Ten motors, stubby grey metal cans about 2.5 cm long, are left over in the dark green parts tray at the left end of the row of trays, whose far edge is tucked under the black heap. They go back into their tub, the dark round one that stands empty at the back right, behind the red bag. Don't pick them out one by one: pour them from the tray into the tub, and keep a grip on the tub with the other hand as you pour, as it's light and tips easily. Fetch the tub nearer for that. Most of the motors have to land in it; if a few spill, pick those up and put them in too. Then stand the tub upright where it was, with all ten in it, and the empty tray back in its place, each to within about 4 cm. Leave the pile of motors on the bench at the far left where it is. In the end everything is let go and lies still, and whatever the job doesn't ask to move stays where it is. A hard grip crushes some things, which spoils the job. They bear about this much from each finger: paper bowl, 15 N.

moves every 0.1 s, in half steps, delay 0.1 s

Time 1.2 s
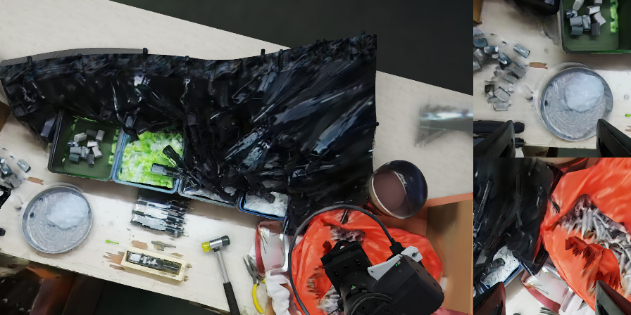C574 R579667249529585545553525419062 L418678279512592537599492487056

R627550548515576513489 L545564559493490498488
R629550547517576512493 L546554563497490497492
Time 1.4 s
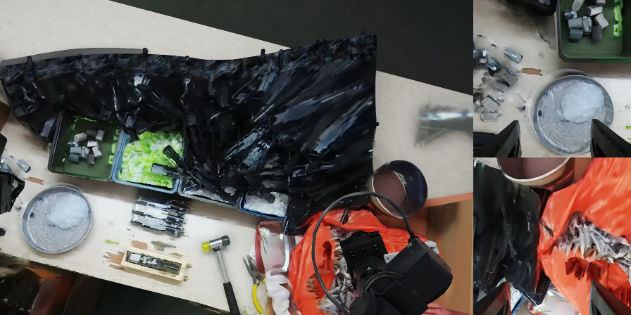C574 R589672254533585541537529411054 L421686283512594533599492489048

R617542540516570508490 L543540566501492496488
R605536534516564506493 L542532562503492495491
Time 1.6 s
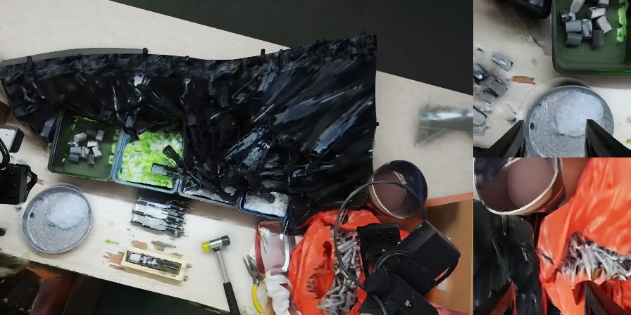C574 R598678258537585537519532407048 L425692287512594531599491491041

R579520522513550503500 L533520550503494495500
R558510511509538502500 L528510539503494497500
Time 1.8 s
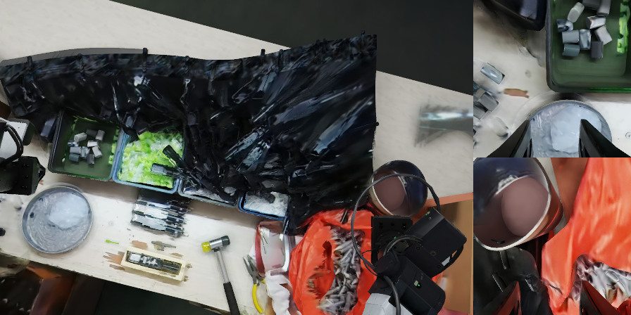C574 R605682262540585534505536407043 L427696291512595530599490492035

R537500501506524501500 L519496526505496497500
R526494498503516497500 L515488521508498498500
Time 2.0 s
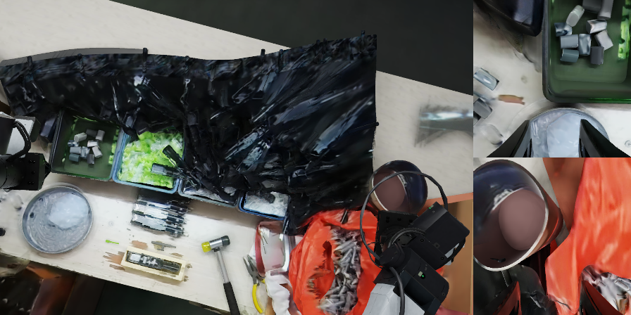C574 R609683263541585533497537407043 L428698293512595529599490494035

R517494496501510498500 L512486518506498499500
R516496496501508498500 L512486516506500499500
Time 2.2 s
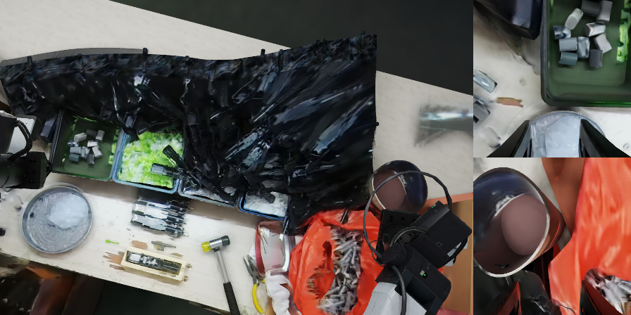C574 R609683263542585533495538408043 L428698293512595529599489494035

R516500496500506498500 L512486516506500499500
R515502494 L512488514
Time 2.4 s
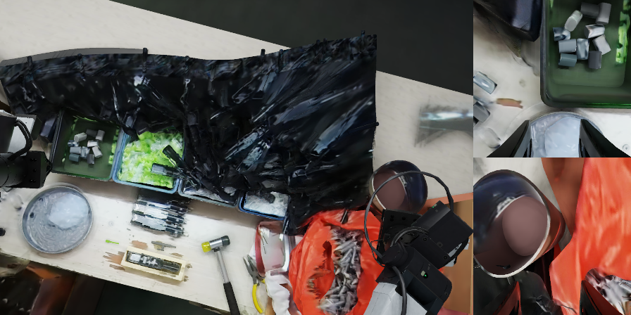C574 R610682263543584533494539408043 L429698294512595530599489494035

R511502495 L509490510
R507500496 L506496507
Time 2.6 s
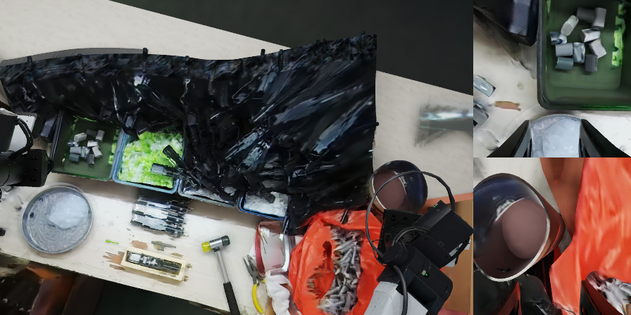C574 R611683263543584532493538408043 L430697294513594531599489494035

R504498499 L501500504
hold
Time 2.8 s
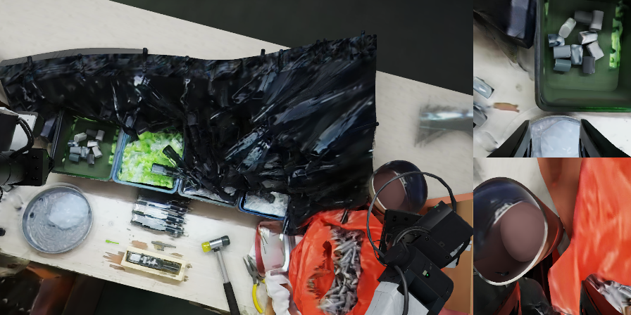C574 R611683262544584531492538408043 L430697295513594531599489494035

hold
hold
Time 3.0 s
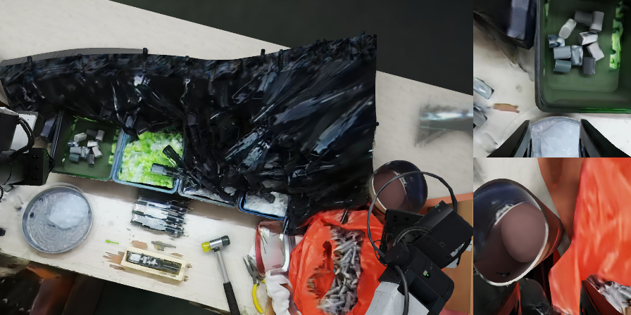C574 R611683262544584531492538408043 L430697295513594532599489494035

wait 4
R502504501 L499502504
R505508503 L498506507
R512520505502500500500 L494514516496500501500
R519530510 L491522523494502501500
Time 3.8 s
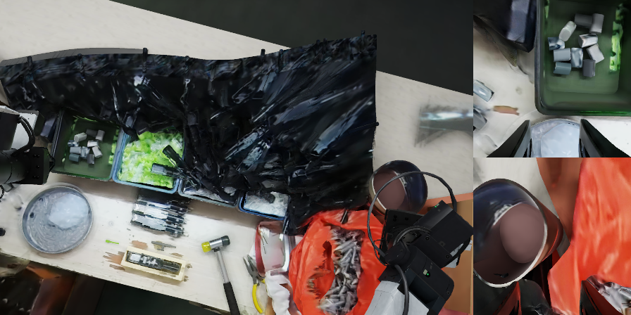C574 R612683263544584531492538408043 L430697296513594532599489494035

R526546512504502499500 L488536528490502500500
R528566514 L488548526488504501500
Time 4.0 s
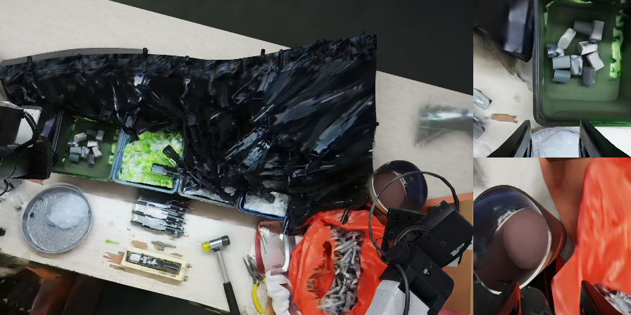C574 R614684264546583532492540409043 L431699299512594531599489494035

R528578516501504504500 L486556526490504500500
R527586516499504506500 L485558522490504500500
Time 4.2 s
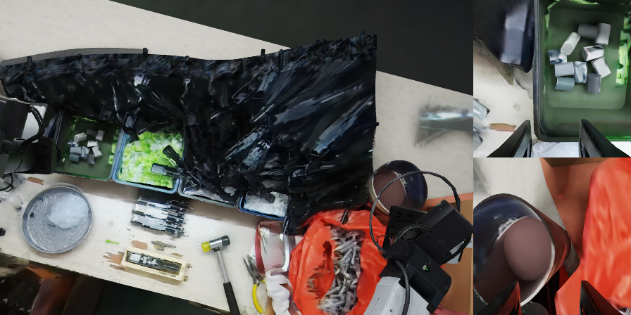C574 R617688265547582533492541409043 L431703301511595529599490494035

R525576519501504506500 L492556518491504498500
R528560522 L496554517495502497500
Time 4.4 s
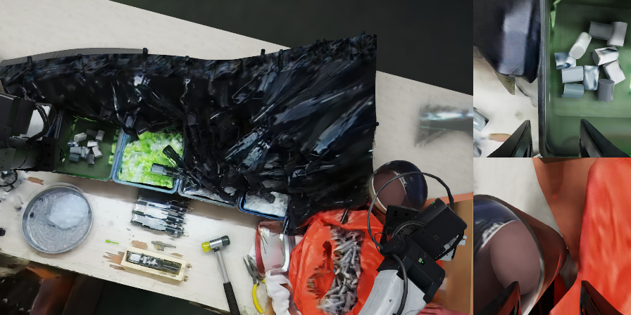C574 R620696266546583531490540409043 L430709303510596526599491493035

R526538523508502498500 L499550515
R524528521508502498500 L498546511
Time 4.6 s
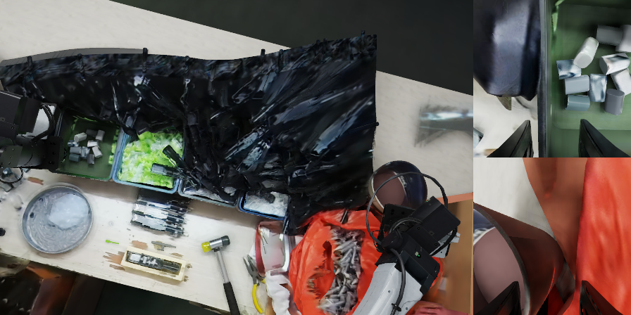C574 R621701267545584530488539409043 L430712304510596525599491493035

R513520511504502499494 L497540503495502497500
R510520506500500502494 L498536499493502498500
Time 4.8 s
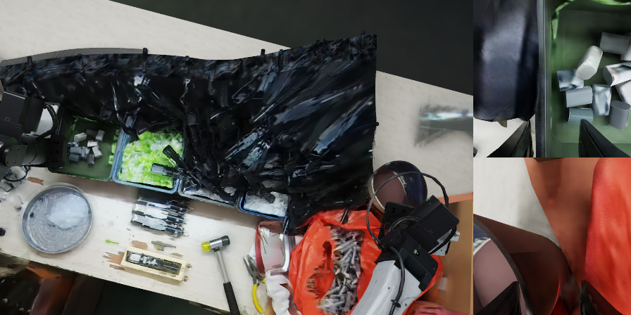C574 R624704269547583531488541410042 L431716306511596526599491493035

R503518497499500502489 L497526497493502498500
R500516492495500503491 L497518497495502497500
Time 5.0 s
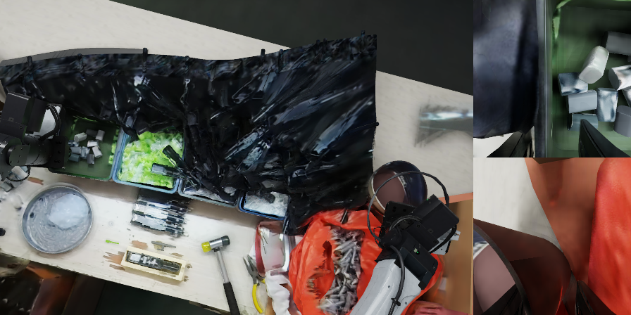C574 R625705269547583531488541410035 L431719306510596525599491493035

R497510488494500501490 L498508499
R497510488494498501494 L498504500
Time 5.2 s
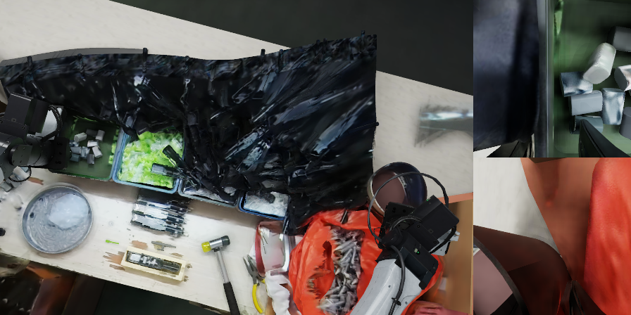C574 R625705268546583530487540409028 L431720306510597524599491493035

R497510488494498501500 L496502499499502496492
R495510489494498501500 L496502499499502496492
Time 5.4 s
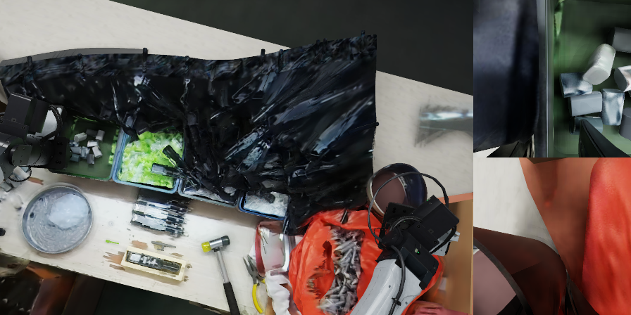C574 R625705268547583530487540409024 L431720306510596524599491493033

R496510491494498501500 L498504499497502497489
R494510491494498501500 L497504497497502497493
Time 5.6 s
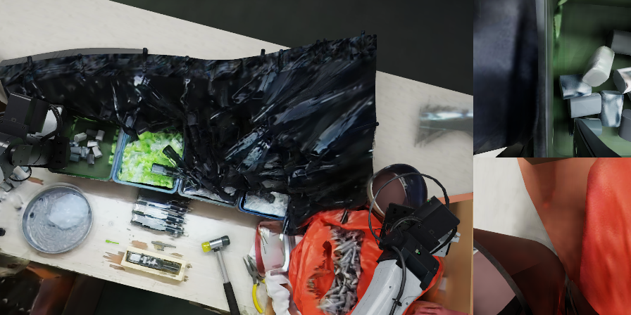C574 R625705268546583530486540409024 L431720307510596525599491493025

R494508493494498501500 L495504497
R494508493 L495504497
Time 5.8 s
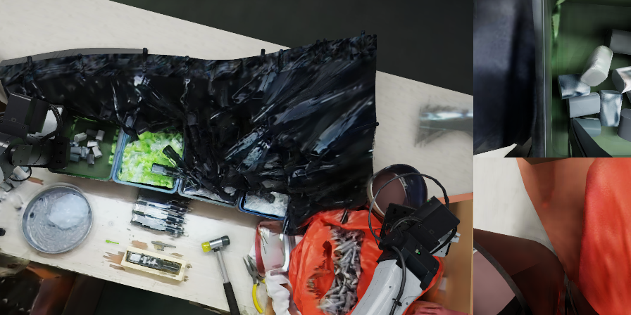C574 R625705268546583530486540409024 L431720306511596525599491493021

R494508493 L495504497
R495508495 L497504497
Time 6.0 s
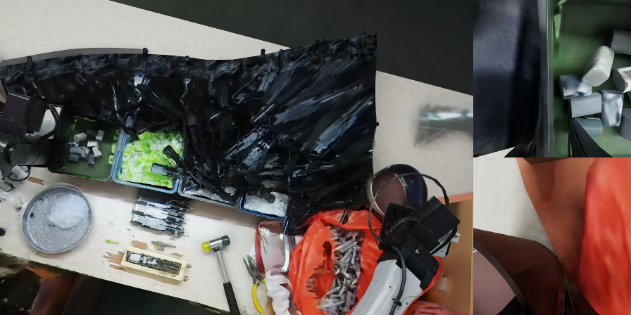C574 R625705268546584530487540409024 L431720307512596524599490493021

R494508493 L499504496498500499479
R497508495 L499504496498500500479
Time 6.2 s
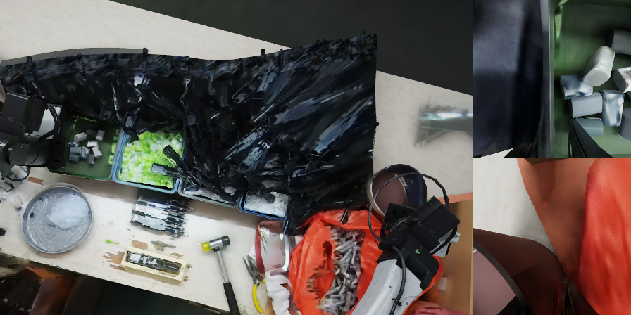C574 R625705268546584530487539409024 L431720307512596524599489492012

R497508495 L499504496
R497506495 L499504496
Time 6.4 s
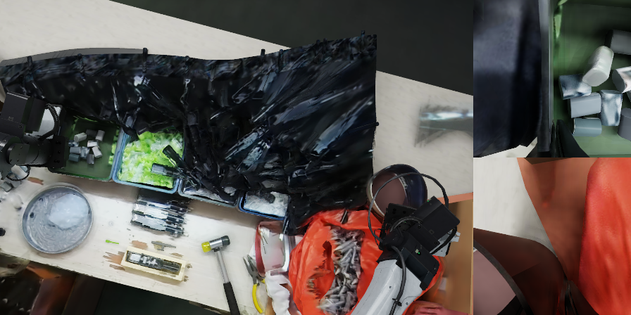C574 R625705268546584530487539409024 L431720307513596524599489492003

R497506497 L499504496
R497506497 L499504496
R497506497 L498504499
R497506497 L500502498
R497506497 L500502498
R497506497
R497506497
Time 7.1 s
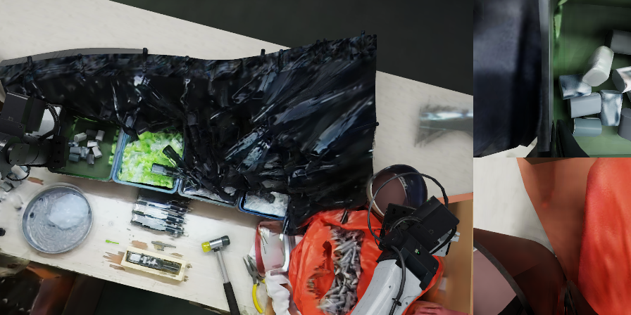C574 R625705267547584529488539409023 L431720307513596524599489492003

R497506497
R497506497
R497506497
R497506497498500500487 L500502498
R497506497498500500487 L499500496
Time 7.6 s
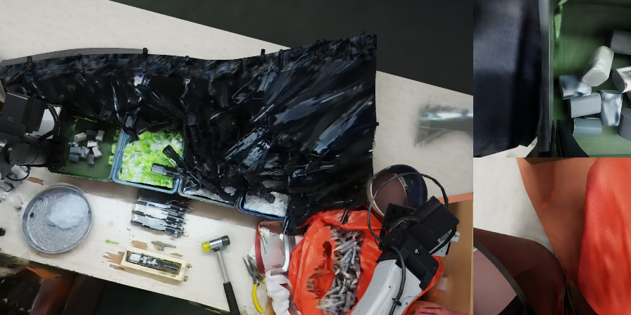C574 R625706267547584529487538409020 L431720307513596524599489492003

R498502500500500502494 L498498490498502500498
R498502500500500502495 L498496484
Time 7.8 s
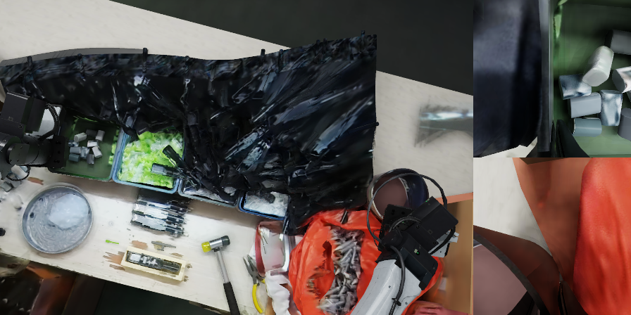C574 R625706267547584528487538408015 L431720307513596524599489492003

R500498502 L498490484494504499498
R500496502 L497484480488504501498
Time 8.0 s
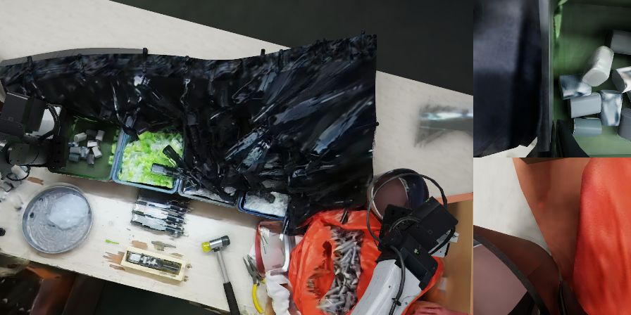C574 R625706267547584528487538408015 L431720307513596524599489492003

R505492503504500499505 L495476481480504503498
R509490502 L498474492480506503498
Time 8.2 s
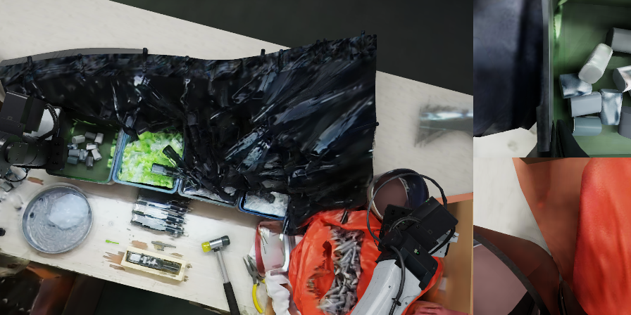C574 R625706267547584528487538408014 L430719304512598518599490493003

R513478501505500497500 L501476504484506502498
R518466500509500496500 L501476506484504502498
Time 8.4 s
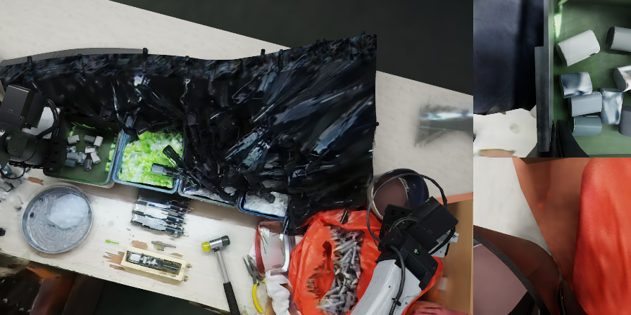C574 R625706267547584528487538408014 L430717303510599511599490493003

R520446497511500493500 L502478500488504501498
R521428495512500491500 L501480498492504500498
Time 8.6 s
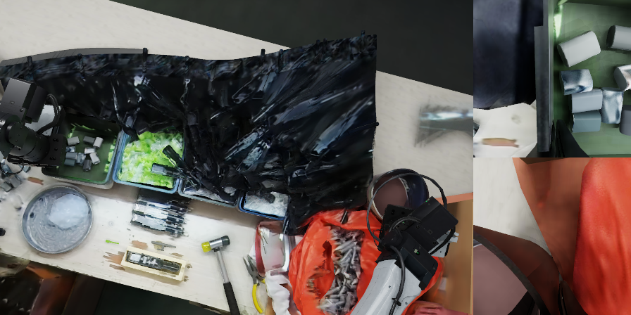C574 R625706267547584528488537408014 L430716302509599505599491494003

R519400493516500488500 L499482488496504499498
R518370489519500485500 L498482482
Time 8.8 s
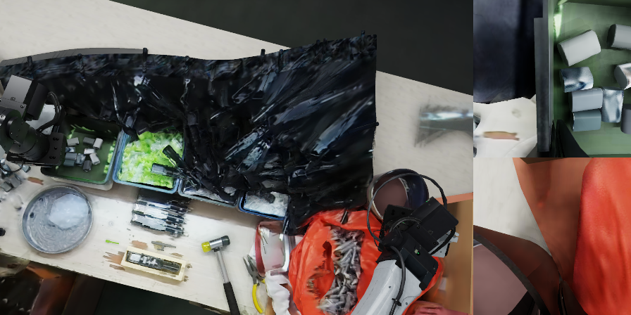C574 R625706266546584528488537408014 L430715301509600501599491494003

R514350488522500482500 L498476474505504497498
R508336492526498479500 L497468464510504498498
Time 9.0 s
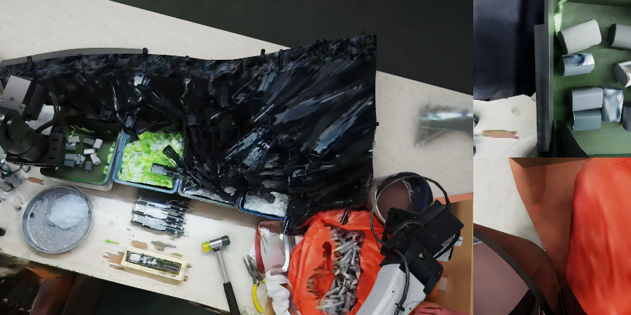C574 R625703264546584527487537408014 L430715301510600502599491494003

R496340493524494480500 L497452462518504498498
R488354493522490482500 L497436472526502496498
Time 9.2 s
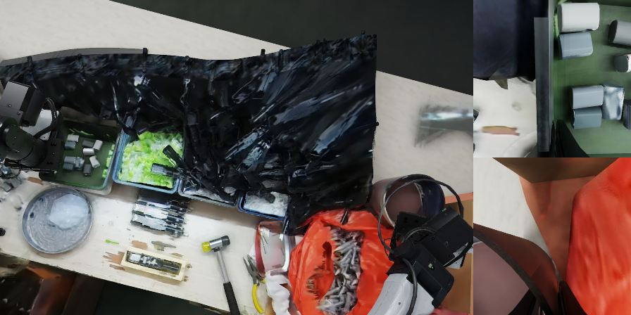C574 R626694262549582529487540409014 L429716298510599503599491493003

R482378486518488488500 L499414486534502494498
R481394480516484490500 L502396501544502494498
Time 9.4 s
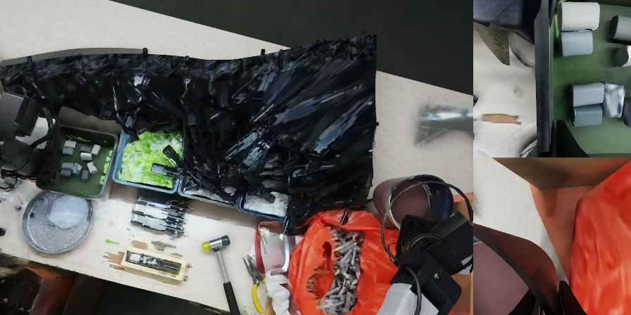C574 R624687260551580531490541409014 L428716294510599505599491493003

R478406477512482491500 L507390513543502492498
R476412477513480493500 L510392514537502493498
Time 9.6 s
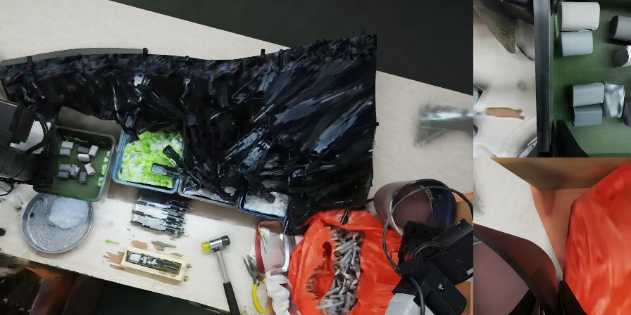C574 R623684256550581531492540409014 L427713293510599512599490492003

R477414483512482491500 L510412514529502493498
R479420489515482492500 L511434510521502495498
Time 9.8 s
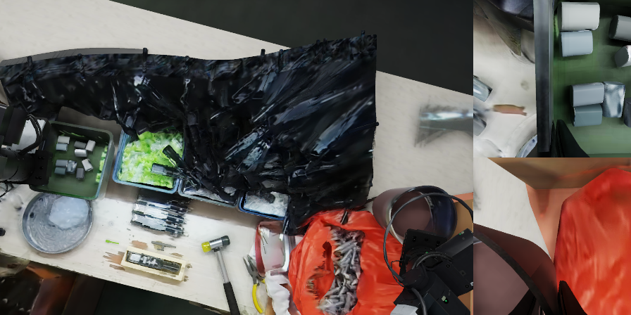C574 R621682253549581531494539408014 L427709294511598518599490492003

R483426498515484492500 L510442508517502496498
R489430505515486492500 L511440510517502496498
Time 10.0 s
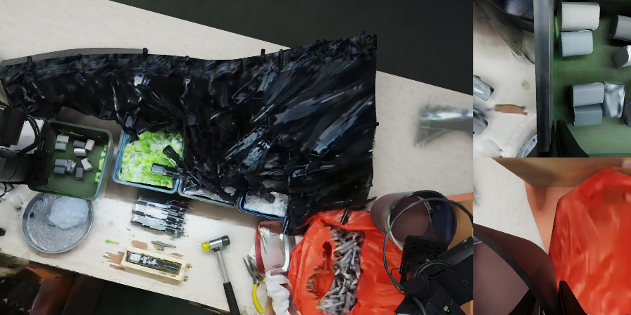C574 R620681250548582532497538408014 L427708294511598519599490492003

R494434510517490492500 L513440509517502496498
R495436514517492492500 L513440509517502494498
